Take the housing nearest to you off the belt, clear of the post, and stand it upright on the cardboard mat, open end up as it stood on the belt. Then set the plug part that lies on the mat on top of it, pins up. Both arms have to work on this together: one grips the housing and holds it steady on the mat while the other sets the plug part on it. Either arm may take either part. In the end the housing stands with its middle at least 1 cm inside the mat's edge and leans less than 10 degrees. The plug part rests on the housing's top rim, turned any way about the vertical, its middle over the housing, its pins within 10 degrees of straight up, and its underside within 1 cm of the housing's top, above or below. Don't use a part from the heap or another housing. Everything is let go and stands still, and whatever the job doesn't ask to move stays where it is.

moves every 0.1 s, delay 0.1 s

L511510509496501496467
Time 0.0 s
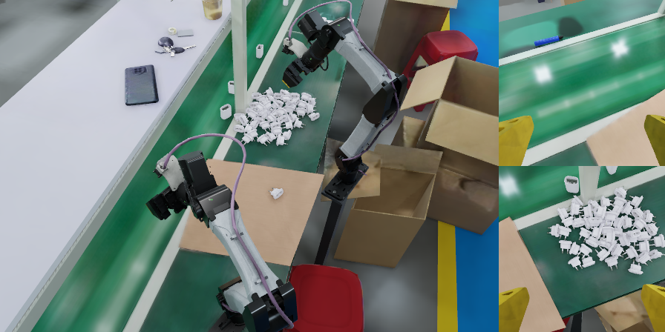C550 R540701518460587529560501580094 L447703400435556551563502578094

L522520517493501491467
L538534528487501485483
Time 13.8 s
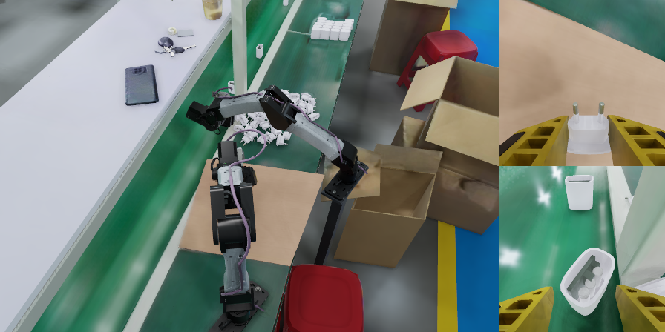C550 R476770553519547586598501478051 L500755449528579554593464504031

R501504499499500499490
R501504499499500499490
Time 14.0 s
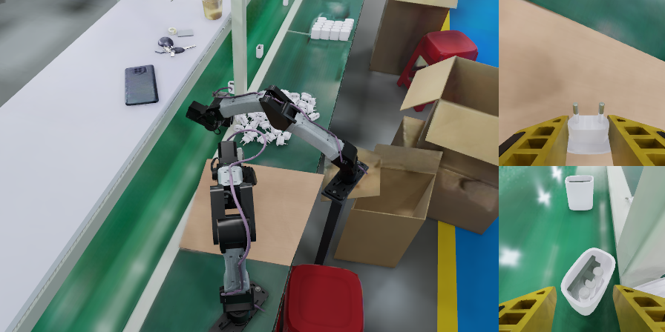C550 R476770553519547586598501478045 L500755449528579554593464504031

R501504500499500499490
R501504500500500500490
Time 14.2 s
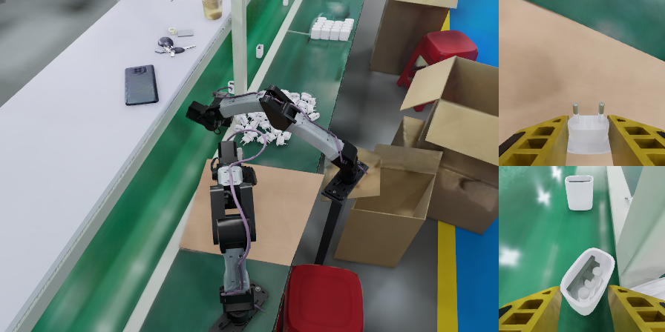C550 R476770553519547586598501478037 L500755449528579554593464504031

R501504500500500500490
R501504500500500499490
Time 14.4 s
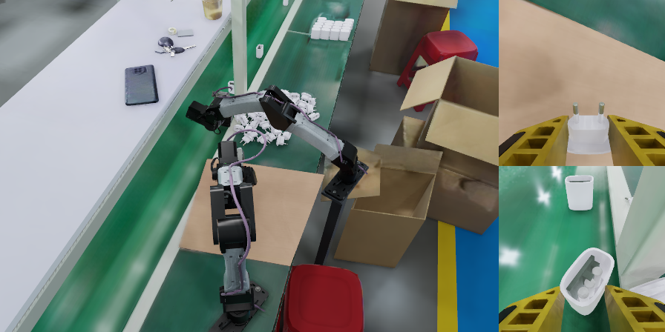C550 R476770553519547586598501478033 L500755449528579554593464504031

R501504499500500499495
R502504500500500499495
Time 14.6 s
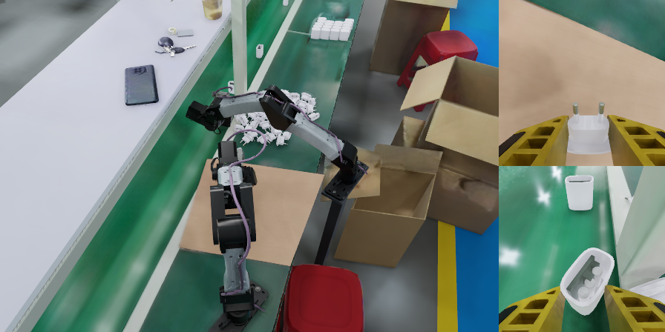C550 R476770553519547586598501478033 L500755449528579554593464504031

R490488500500495502495 L499499500502501500500
R479472500501490505505 L498499500505503500500
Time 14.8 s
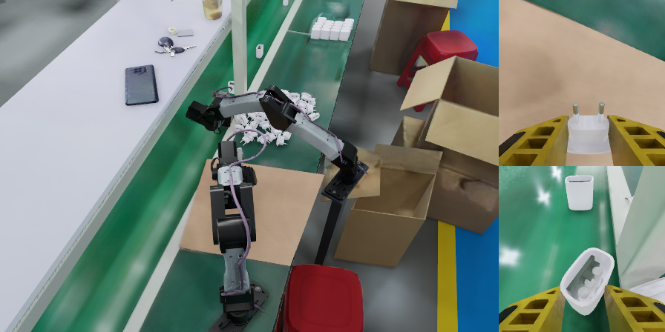C550 R476770553519547586598500478033 L500756449528579554593464504031

R470461490502481507500 L497498501510505501500
R461450481503473510500 L496493503514507501500
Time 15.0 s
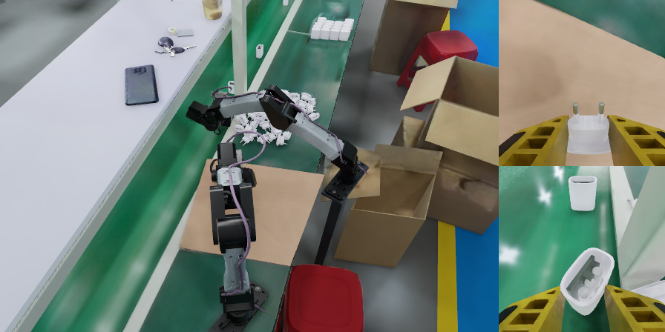C550 R476770553517547587598498482033 L499757448529579554593464503031

R460445472504467511500 L497486506518509501500
R455441464506463512500 L497479509522510501500
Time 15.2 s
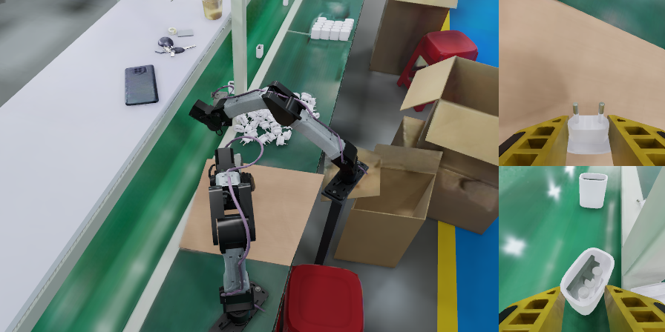C550 R475769550507549587600497493033 L498760447530578555593464500031

R459446456507459512500 L497474510524510501500
R464452451508456511500 L498474510525510501500
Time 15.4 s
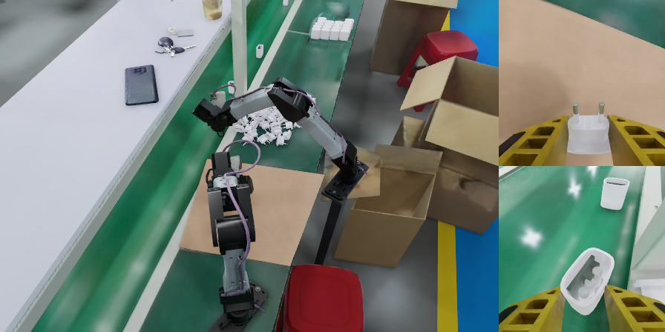C550 R471765544491550586599499511033 L497761447532574559593464495031

R470459447508454510500 L498474510524511502500
R471459444508453511500 L498474510524511502500
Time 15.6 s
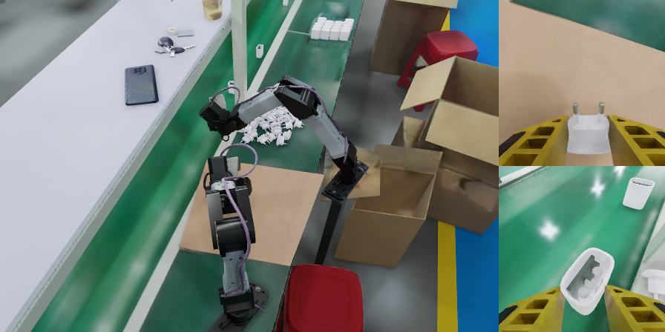C550 R470764536474550583595498531033 L496760447535569563593464488031

R475458441507452512500 L498473510525511502500
R480456439507452513500 L498474509525511502500
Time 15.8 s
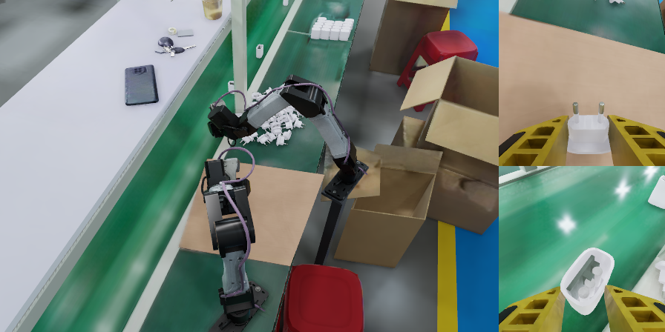C550 R470764527457551575586497551033 L495760447537564567592466482032

R488457438507451513500 L499474508525511502500
R493458437507451513500 L499474508524512502500
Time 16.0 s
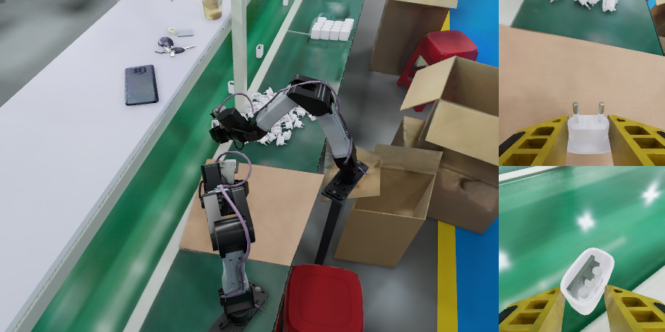C550 R470764519442551563573498569033 L494759447540558571591467475032

R501463436506450512500 L499476508524512502500
R506466435506450512500 L499479507523512502500
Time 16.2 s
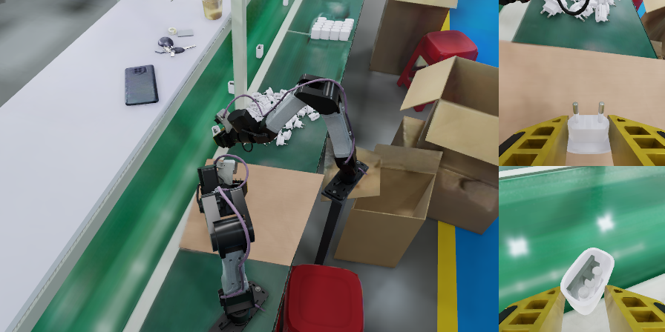C550 R473764510429551548555498583033 L493757448543552574590470468032

R515472435504450510500 L500484505522512502500
R521476435503450509500 L500485504521512502500
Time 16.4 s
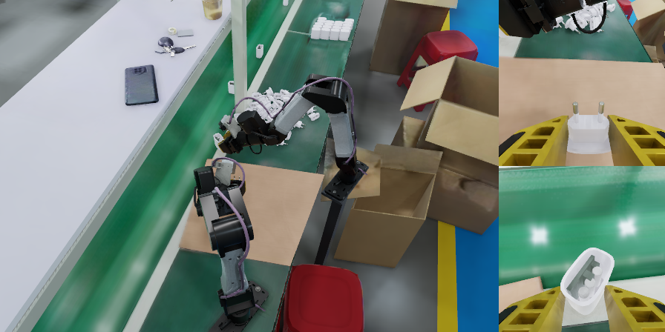C550 R476764500420552530535499594033 L492756448546545577589474462032

R528479437502451507500 L500484504521511502500
R532482436501451506500 L499483503521511502500
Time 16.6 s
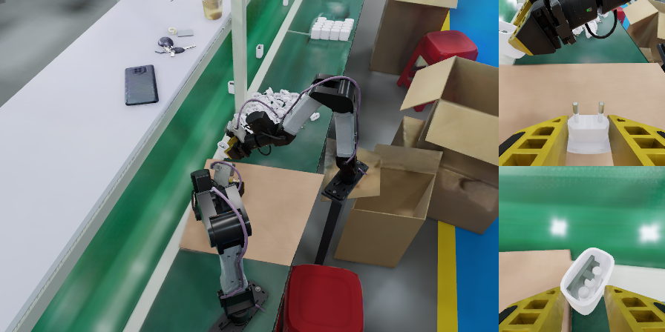C550 R482765492416553512514500599033 L491756448549539578587477457032

R535482435500451506500 L500484502521511502500
R539484435499450506500 L500484502520511502500
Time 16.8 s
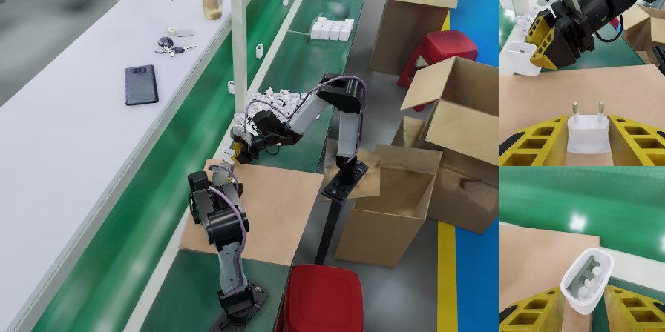C550 R487764484416553493492501600033 L491755448552533578585480452032

R540486437498452506500 L500484502519511502500
R540487439497453506500 L500484501519510502500
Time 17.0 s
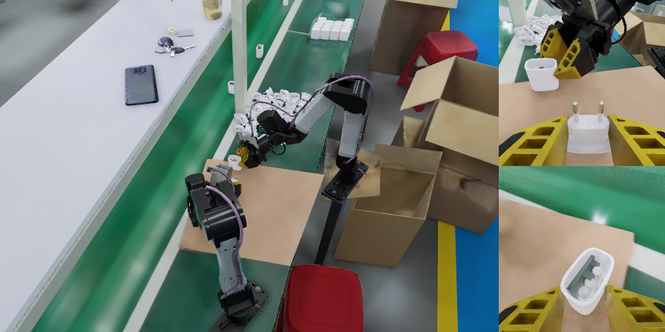C550 R493764476419553474471502596032 L490755449555528579583484447032

R532491449498460508500 L500485500518510502500
R523494460499467509500 L500486500518509503500
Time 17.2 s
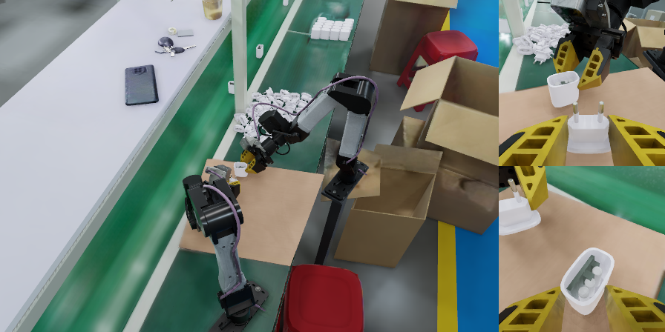C550 R498764468426552458452503588032 L489754449558522578581488443032

R510495477500480510500 L501486500515508502500
R500497489500490509500 L501487500513507502500
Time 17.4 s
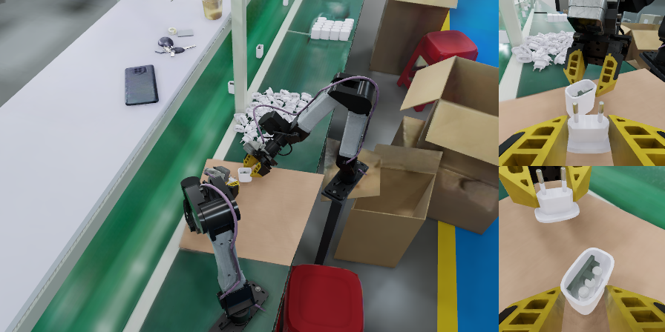C550 R501764464431551448441502580032 L489754449561517577579492439032

R498501493499495507500 L504489503510505501500
R499502494499497506500 L507493507507504501500
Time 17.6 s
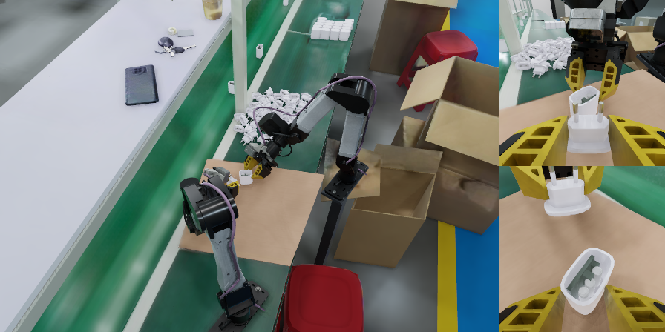C550 R501765463433550446438501579032 L489753449563514577578496437032

R500502494499497505500 L509496510505503500500
R499501495499497505500 L510497513504502500500
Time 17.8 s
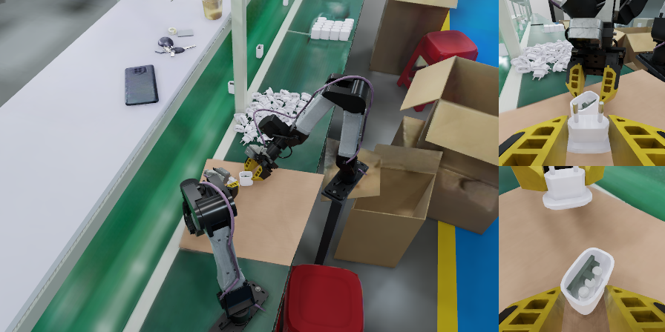C550 R501767463432550446438501579032 L489753449563513576577498436032

R498502496499497505500 L511496515504501500500
R499505496499497504500 L510495517504500501500
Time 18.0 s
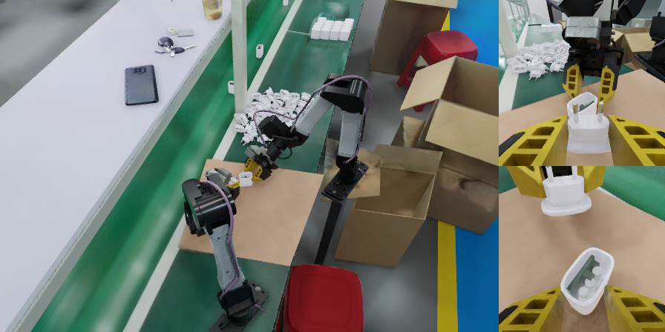C550 R501768463432549446438500578032 L491755450565512575576498435032

R501506496499498502500 L508495518503499501500
R503508496 L507496519503499501500
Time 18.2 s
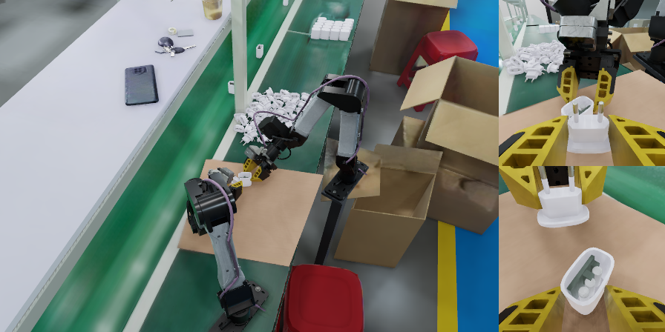C550 R500768463431547445437499578032 L493755451565512575575498434032

R504508497 L504496515503499500500
R504508497 L502496511
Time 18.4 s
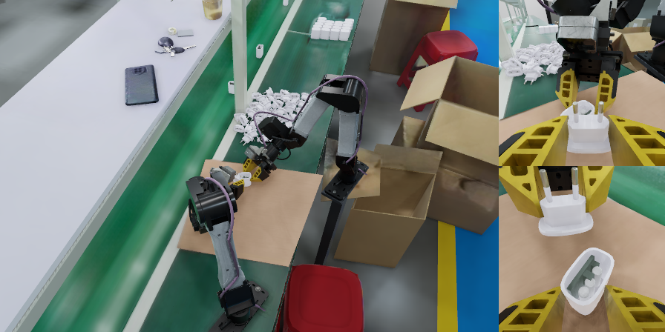C550 R500768463431546444437498577032 L494755453566512575575499434032

R505508497 L500494508
R505508497 L500492508503498500500
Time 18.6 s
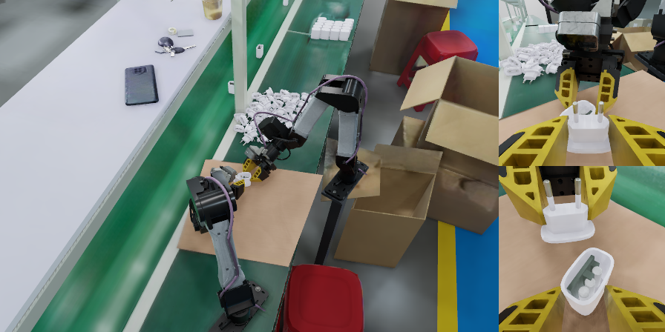C550 R500768462431545444436498577032 L494756453566512575575498434032

R505508497 L500492508
R505508498 L501493507
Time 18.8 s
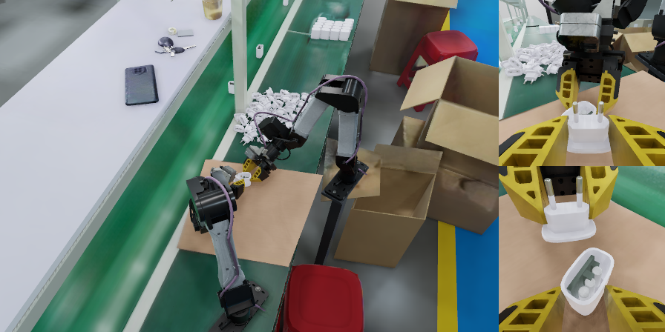C550 R500768462431545444436498577032 L494756454565511575576499435032

R505508498 L501494506
R505507497500500497500 L500496504
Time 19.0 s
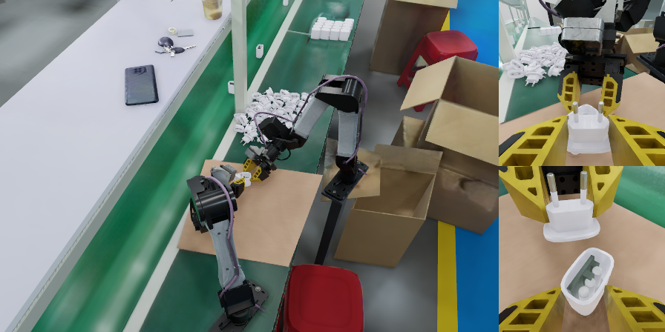C550 R500768462430545444436497577032 L494755454565510576576500435032

R505507497499500497500 L499498502
R505507497499499497500
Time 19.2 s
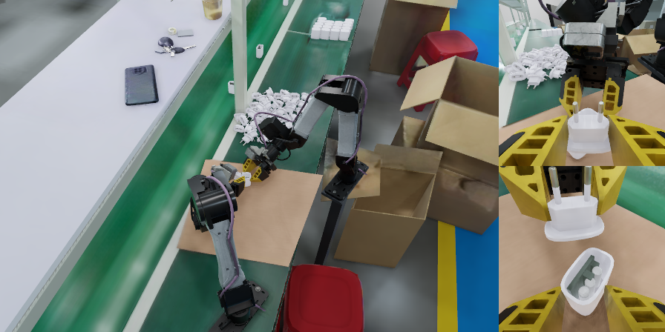C550 R500768462430545444436497577032 L494754455564510576576500435032

R505507497499499496500
R505507497499500496500
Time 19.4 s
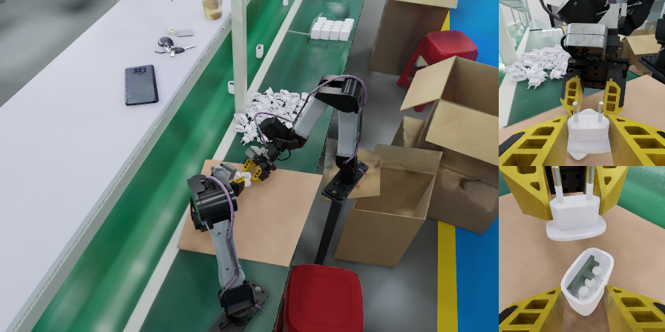C550 R500768462430545444436497577032 L494754455564510576576500436032

R505507497499500496500
R505507498499500496500
R503506499499500496500 L505501507
R501505500499500496500 L509501513
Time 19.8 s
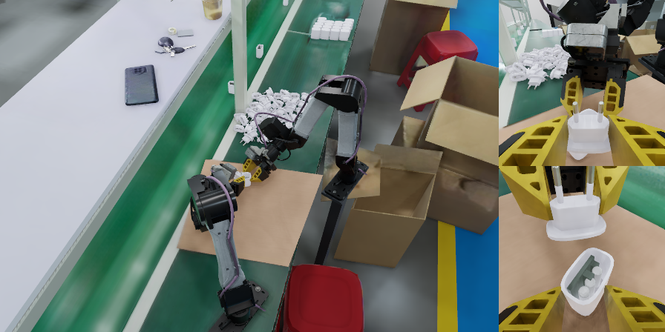C550 R500768462430544444436497577032 L494754455564510576576500436032

R501505500499500496500 L512501517
R501505500499500496500 L511501516
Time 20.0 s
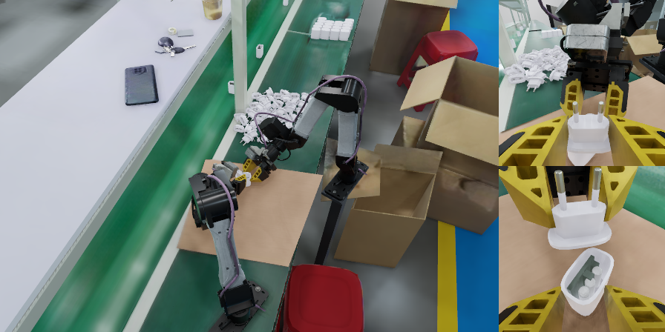C550 R500768462430544444436497577032 L496754458565509576576501435032

R500504500500500497500 L507502514
R500504500500500497500 L503503509
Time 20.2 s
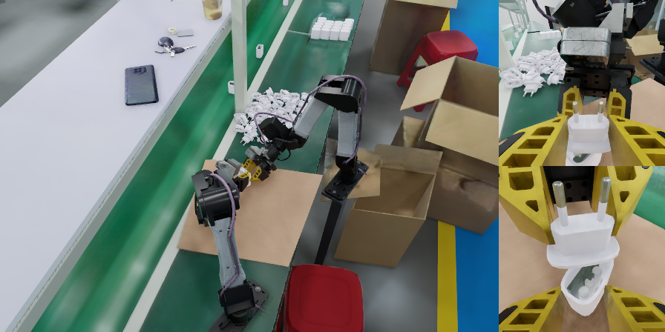C550 R500768462430544444436497577032 L498754460565509575576502434032

R500504500499500496500 L501505504
R500504500499500496500 L500507501497499499500
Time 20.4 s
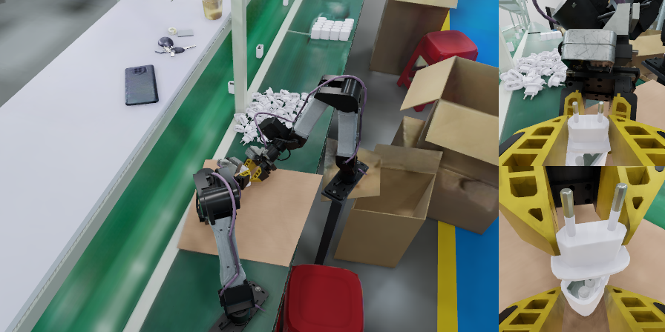C550 R500768462430544444436497577032 L499754462565509576576502435032

R500504500500500497500 L500508500
R501504500500500497500 L500509500
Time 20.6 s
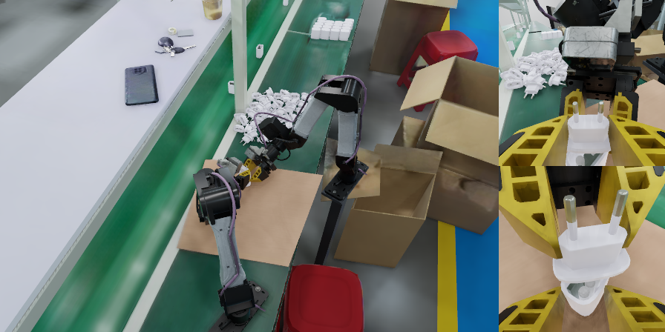C550 R500768462430544444436497577032 L498754462564509576576501435032

R501504500500500497500 L500508500
R501504500500500497500 L500507500
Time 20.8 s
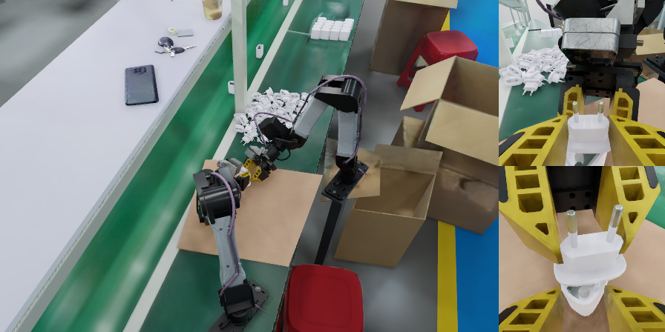C550 R500768462430544444436497577032 L498756462564510576576500435032

R501504500500500497500 L500506500
R501504500 L500506500
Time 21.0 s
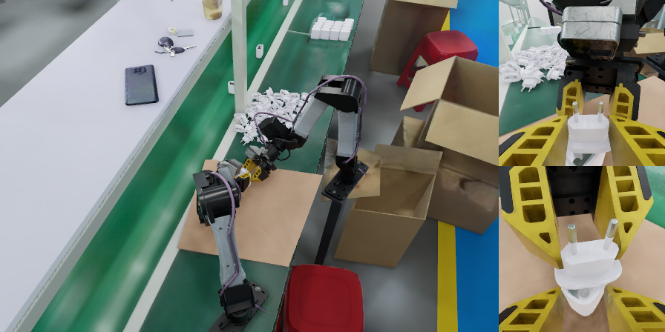C550 R500768462431545444436498577032 L498757462564510576576499435032

R501504500 L500505500
R501504500 L500505500
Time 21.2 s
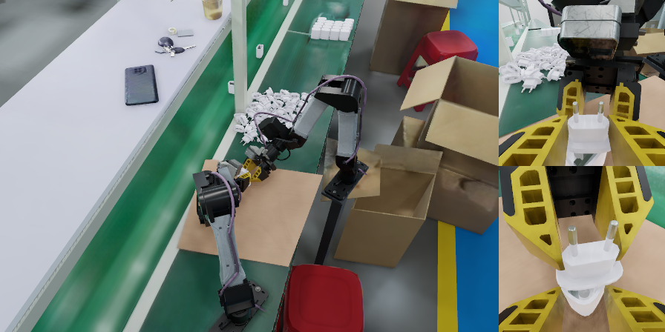C550 R500768462431545444436498577032 L498757462564509576576501435032

R501504500 L500505500
R501504500 L500505500
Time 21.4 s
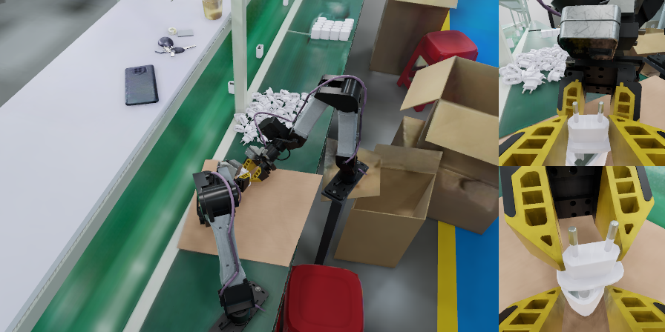C550 R500768462431545443436498577032 L498757462564509576576501435032

R501504500 L501505499
R501504500 L501505499
R501504500 L501505499
R501504500 L501505499
R501504500 L501504499
R501504500 L501504499
R501504500 L501504499
R501504500 L501504499
R501504500 L501504499
R501504500 L500501499498500500524
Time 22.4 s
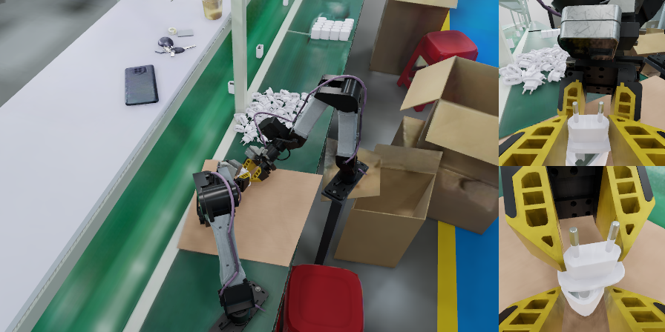C550 R500768462431545443436498577032 L498757462564509576576501435032

R501504500 L500498500498500500524
R501504500 L500496500499500500516
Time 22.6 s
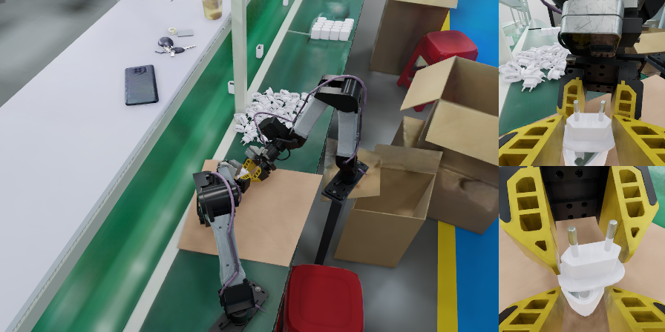C550 R500768462431545443436498577032 L499759462564511576576499436047

R501504500 L498491501
R501504500 L494486494504501501500
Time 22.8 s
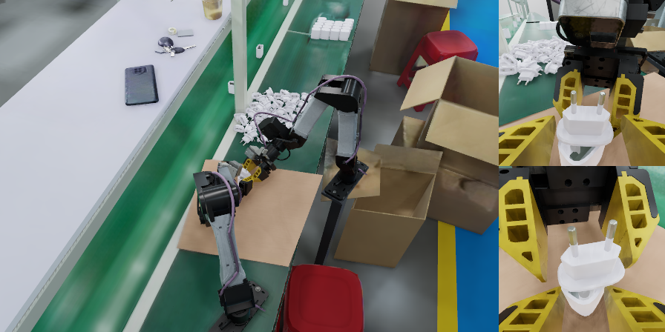C550 R500768462431545443436498577032 L499760462564513575576496436055

R501504500 L489482487504502502500
R501502500500500497528 L481471476505502502500
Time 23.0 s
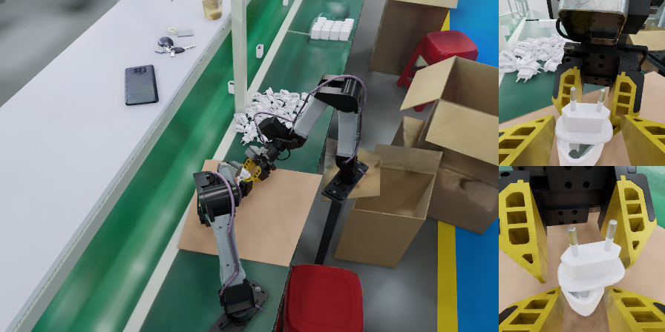C550 R500768462431545443436498577032 L499761461565514575576494436055

R501501500500500497528 L472458469507501503500
R499496499500499500516 L473448471510502504500
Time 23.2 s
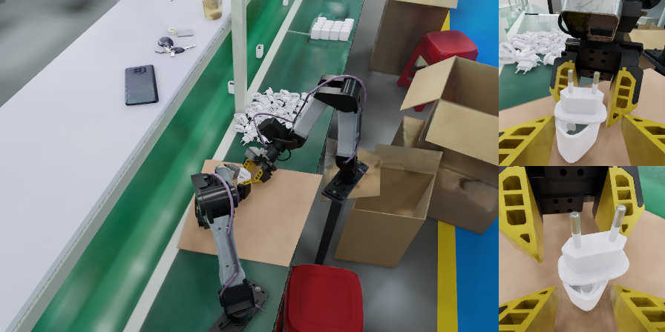C550 R501771463432549445437501578051 L496761458564516575577491437055

R494487499501498505500 L479449475511503504500
R500482502500496507500 L491465483509504504500
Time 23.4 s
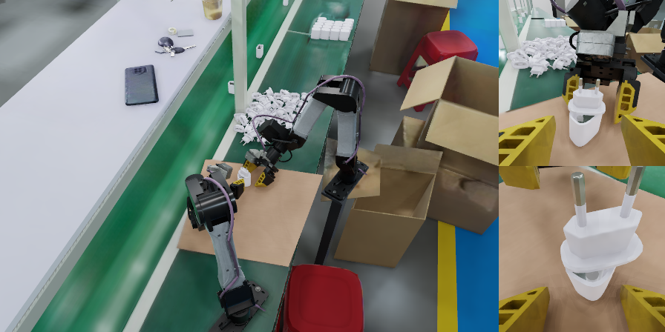C550 R502773462434551445438505578059 L490754454562514577578493438055

R508480504500495506500 L498479487506504503500
R514473510500495507500 L501485492506503503500
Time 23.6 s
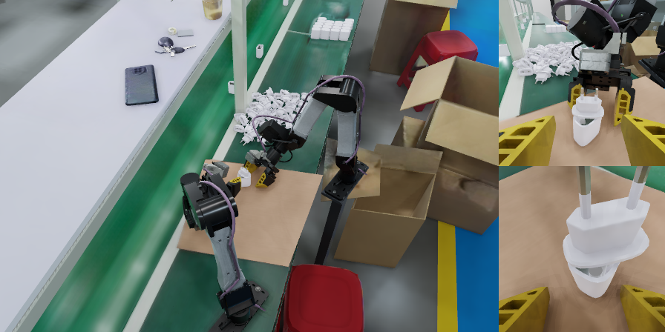C550 R504774462436553445438506578059 L489751452563513577578494437055

R517465515499496509500 L500484493506503503500
R517458517499496511500 L499482495508502504500
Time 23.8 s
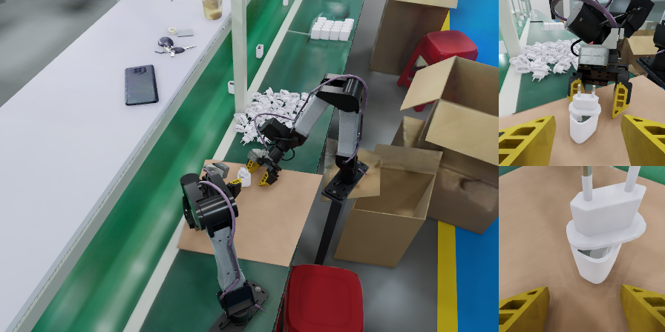C550 R506773465436554445438506578059 L489751452564514576577493437055

R517455516499496511500 L499482495508502504500
R513458511499495510500 L499483497508502504500
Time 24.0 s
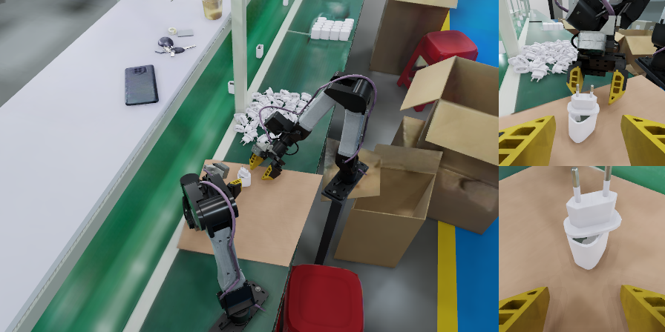C550 R509769469435554446439505579059 L489751451564513576577493436055

R507460508500495510500 L499487498506501503500
R500466503500495510500 L499492499504501502500
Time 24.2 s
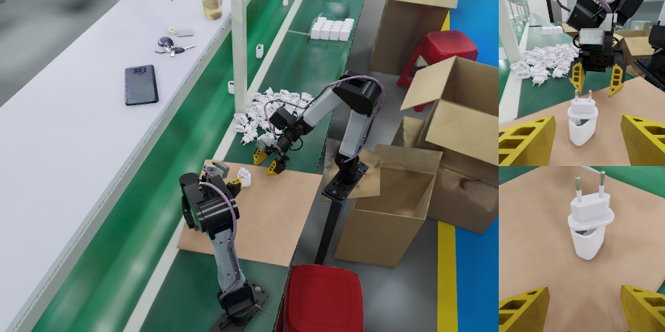C550 R513766471435554447439505579059 L489748451565512575576497435055

R497471501499495510500 L499497500
R495474500499496511500
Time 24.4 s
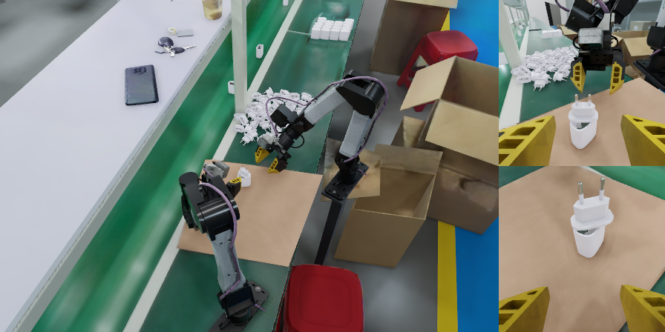C550 R514765471436554446439506579059 L489747450565511575576499435055

R492473501500497512500
R490473502500497513500
